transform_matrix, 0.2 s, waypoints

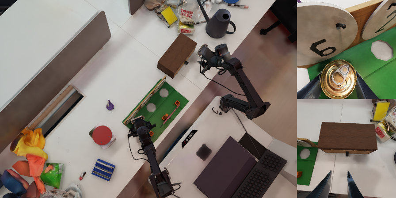R 281 -351 222, 64 7 -76, 11 -99 0, 28. L 333 127 44, 65 -35 -67, -46 -89 0, 53. Camera 152 249 1498, 16 -18 -97, -76 -65 0
right matrix: 0.757 0.111 0.644 0.281 0.086 -0.994 0.070 -0.351 0.648 0.003 -0.762 0.222; gripper: 0.028
left matrix: 0.599 -0.464 0.653 0.333 -0.310 -0.886 -0.345 0.127 0.738 0.004 -0.675 0.044; gripper: 0.053

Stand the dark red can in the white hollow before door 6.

right matrix: 0.757 0.109 0.645 0.281 0.084 -0.994 0.069 -0.350 0.648 0.002 -0.761 0.222; gripper: 0.029
left matrix: 0.568 -0.460 0.682 0.343 -0.293 -0.888 -0.355 0.125 0.769 0.001 -0.639 0.048; gripper: 0.012
